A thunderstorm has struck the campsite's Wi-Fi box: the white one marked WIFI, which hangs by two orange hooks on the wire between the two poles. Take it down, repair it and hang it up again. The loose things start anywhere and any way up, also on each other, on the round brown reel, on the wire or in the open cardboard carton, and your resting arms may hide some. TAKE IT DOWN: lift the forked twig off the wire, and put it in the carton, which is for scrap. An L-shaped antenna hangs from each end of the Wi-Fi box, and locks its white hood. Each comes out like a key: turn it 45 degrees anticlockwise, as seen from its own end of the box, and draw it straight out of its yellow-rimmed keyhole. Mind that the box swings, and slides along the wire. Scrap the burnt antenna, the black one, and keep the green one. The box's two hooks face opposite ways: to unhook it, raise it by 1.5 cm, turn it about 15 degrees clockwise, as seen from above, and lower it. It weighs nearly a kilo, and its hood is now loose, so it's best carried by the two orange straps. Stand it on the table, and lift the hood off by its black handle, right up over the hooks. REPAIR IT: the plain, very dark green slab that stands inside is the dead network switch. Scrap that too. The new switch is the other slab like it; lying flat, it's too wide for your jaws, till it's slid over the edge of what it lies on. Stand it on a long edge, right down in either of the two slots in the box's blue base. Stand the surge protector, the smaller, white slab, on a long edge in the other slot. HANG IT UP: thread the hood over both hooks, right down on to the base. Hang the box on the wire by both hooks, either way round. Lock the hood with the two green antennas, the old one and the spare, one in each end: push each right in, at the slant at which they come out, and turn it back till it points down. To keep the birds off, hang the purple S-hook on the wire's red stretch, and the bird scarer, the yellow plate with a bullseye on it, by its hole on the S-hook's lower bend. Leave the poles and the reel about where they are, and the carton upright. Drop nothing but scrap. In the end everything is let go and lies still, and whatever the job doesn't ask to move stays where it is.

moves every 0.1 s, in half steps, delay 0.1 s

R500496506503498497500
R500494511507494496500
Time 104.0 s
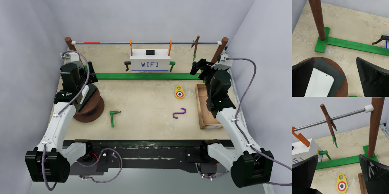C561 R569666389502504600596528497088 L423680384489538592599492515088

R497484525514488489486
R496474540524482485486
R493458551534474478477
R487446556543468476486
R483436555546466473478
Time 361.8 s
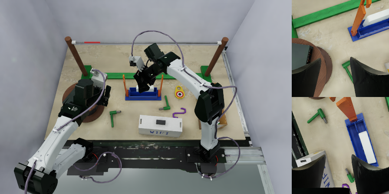C561 R491697371431572500535533588054 L445692363521557579595505471060

R430456459482540550500 L434484500471446489500
R432456460483538552500 L432488501471446489500
R432454460483538552500 L432496501472446491500
R433452462483540552500 L433500503473446489500
R436452465485540551500 L435500504473446489500
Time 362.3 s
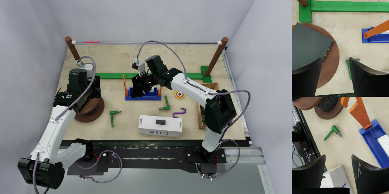C561 R482697362418556509544553573054 L433689365502568573600496501058

R440452469485544551500 L435500504475446488500
R443452472486546549500 L436498506476446490500
R445452475485546551500 L438498504476446490500
R444448476485548551500 L438498504476446490500
R445448477485548551500 L438498504476446490500
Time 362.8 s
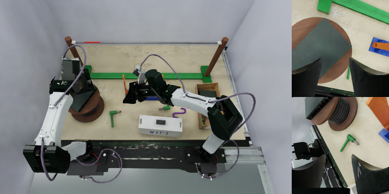C561 R473697354411540522545570555054 L422689368486578561594491533058

R444446479483550552500 L436500503475446491500
R447446479485550553500 L438500499475446491500
R447448482483552555500 L438500499475446491500
R448454483482552553500 L438500496475446491500
R449466485479552550500 L438500496473444489500
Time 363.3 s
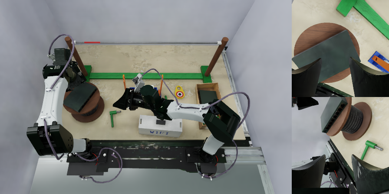C561 R462693346411523539538584538054 L411689371476586545579491561058

R452478485476552548500 L439500494472444491500
R458484485476552548500 L441504493472446491500
R462482484475554549500 L445506489472448491500
R464478485476554550500 L455516482475456494500
R464468488475554552500 L465524481476464495500
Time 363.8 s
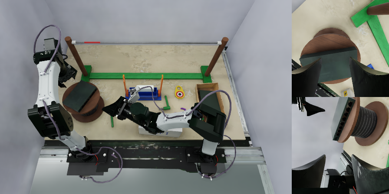C561 R450696339419513557528594518054 L400689375472592526556494583058

R462458489477554555500 L479528478482476498500
R465456492477552555500 L488526481486484500500
R476476495482546548500 L490516484491490503500
R487498501484538538500 L492512483491494503500
R501502507487530529500 L492512483490494504500
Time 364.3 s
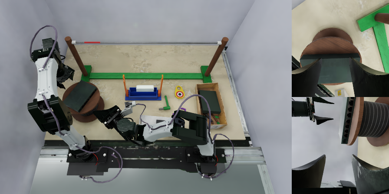C561 R440695335432504573510599504054 L399692374472594520549496587058

R507504510491522522500 L490510484490494504500
R507498507494514520500 L490508484490494504500
R504498502497510517500 L492508486491496503500
R504504499497508514500 L492508486490496504500
R504504499498508513500 L492508486490496504500
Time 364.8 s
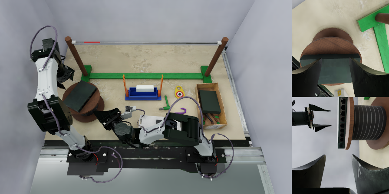C561 R440700337437503578505600500054 L398692374472594520549496587058

R503498497498506513500 L493508484490496504500
R503498497498506513500 L492508486490496504500
R503500497500506511500 L492508486491496503500
R503500497498504510500 L492508486490496504500
R503496497498504510500 L492508486490496504500
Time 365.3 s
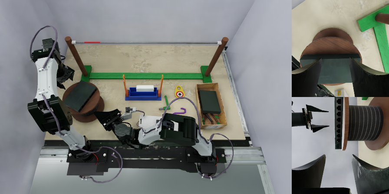C561 R440702337438502578504600500054 L398692374472594520549496587058

R506492497498504510500 L492508486490496504500
R506488497498504510500 L492508486490496504500
R506490497498504510500 L493508484491496503500
R504492496497504508500 L493508484491496503500
R504492496497504508500 L496508487493496501500
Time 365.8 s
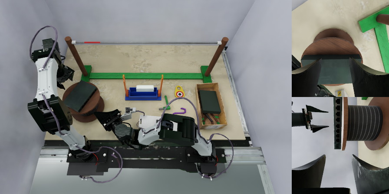C561 R440702337438502578504600500054 L398692374471594519548498588058

R506492497497504508500 L497508489493498501500
R506492497498504507500 L497508489493498501500
R506492497498504507500 L497508489493498501500
R504492496498504507500 L497508489494498500500
R504492496498504507500 L499508490494498500500
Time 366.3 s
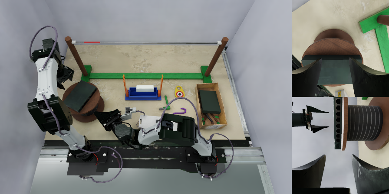C561 R440702337438502578503600500054 L397692374470594518548498588058

R504492496498504507500 L500508489494498500500
R506492497498504507500 L500508489494498500500
R506492497498504507500 L500508489494498500500
R506492497498504507500 L500508489494498500500
R506492497498504507500 L500508489494498500500
R506494497498504507500 L499508490494498500500
R506494497498504507500 L500506492
R504494496498504507500 L500502494
R504496496500504506500 L499502496
R504496496498504504500
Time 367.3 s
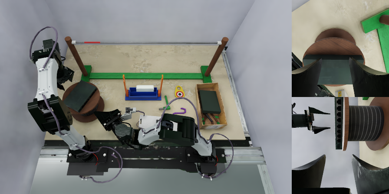C561 R440702338438501579502600500054 L398693373470594516547500588058

R504496496498504504500
R504496496
R504496496
R503496494
R503496494
R503496494
R502496493
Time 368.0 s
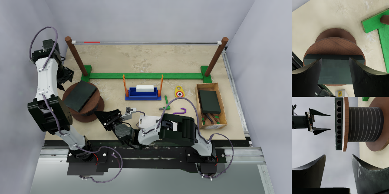C561 R440702338439501579502600500054 L397693372470594516547500588058

R502496493
R502496493 L501506499
R502496493 L503510497
R502496493 L504522496
R502498493 L506528497
R502498496 L504530502507500502500
L506524506510500502500
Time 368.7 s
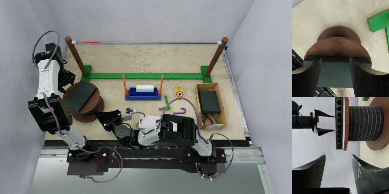C561 R440701337439501579501600500054 L398700369472595509547505588058

L507508510514500503500
L513498507514500503500
L523490501513502502500
L530486496511502500500
L538484491508502500500
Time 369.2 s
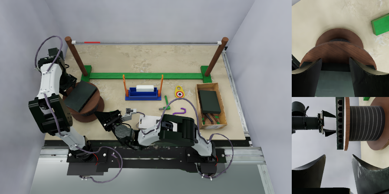C561 R440701337440500580500600500054 L398704369470595511545504589058

L547484488507502499500
L551486484507502499500
L551486481507502496500
L553488480507502496500
L551488479504502496500
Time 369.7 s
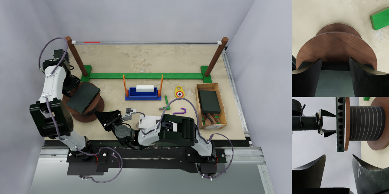C561 R440701337440500580500600500054 L404703367468594514545502589058

L553490477504502496500
L553490477503502494500
L550490474
L546490476
L542492477
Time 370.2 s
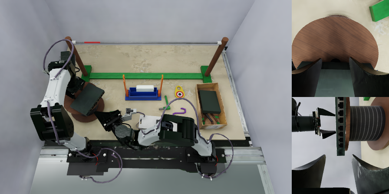C561 R440701337440500580500600500054 L410703365468593515546501589058

L539492477
L536494477
L536494477
L533494480
L532492481500502494500
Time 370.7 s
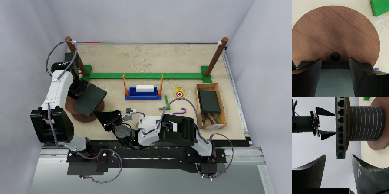C561 R440701337440500580500600500054 L413703364467593516545501589058

L530494480500502494500
L526494481500502494500
L524492482500504494500
L522492485500504494500
L520492486500504494500
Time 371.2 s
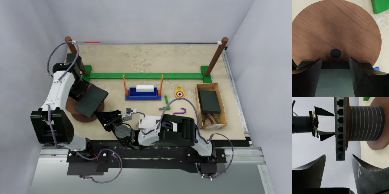C561 R441701337440500580500600500054 L414703363467593516545501589058

L520492486500504494500
L520492486500504494500
L520492486500504494500
L520492486500504494500
L519494488500504494500
L514496492
L510500496
L507502499
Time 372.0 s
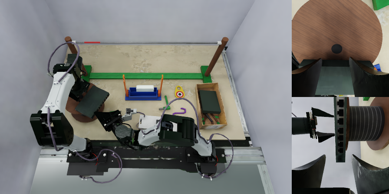C561 R441701337440500580500600500054 L416702361468593516546500589058

L507502499
L507502499
L507502499
L507502499
L507502499
L506502500
L503502500
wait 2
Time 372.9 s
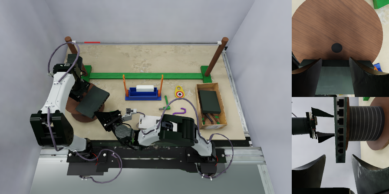C561 R441701337440500580500600500054 L417702361469594516546500589058

hold
hold
hold
R500500506500502500500
R500502511500504500500
R498502524500510500500
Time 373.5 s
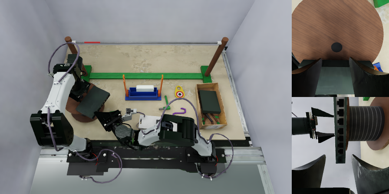C561 R441701337440501580500600500054 L417702361470594516546500589058

R496502534500516503500
R495496530500514503500
R489486535501512504500
R489478538500510506500
R486476538500510506500
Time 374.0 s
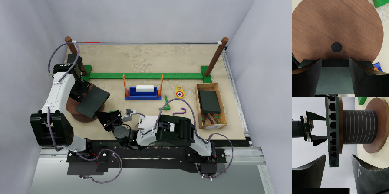C561 R440704340444501583501600499054 L417702361470594516546500589058

R489482529501508504500
R490486524
R487488524
R485484528
R485480525
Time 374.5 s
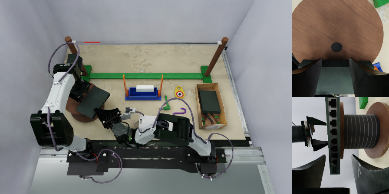C561 R439704343446501584500600500054 L417702361470594516546500589058

R487482521
R485484517
R486486514
R487486512
R490486512
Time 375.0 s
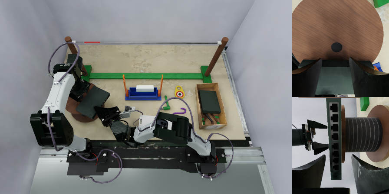C561 R438704345447500585500600500054 L417702361470594516546500589058

R490486510
R490484510
R490484510
R490484510
R490484510
R490484510
R491486508
R496492504
hold
